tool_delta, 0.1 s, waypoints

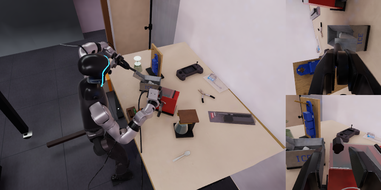R 89 776 674, 36 4 93, 93 -7 -36, 36. L -100 788 895, 78 47 -42, -48 87 9, 15. Camera 965, 0 77 64, 100 0 0

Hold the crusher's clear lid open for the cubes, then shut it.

R498502516499499499501 L500499501500500499485
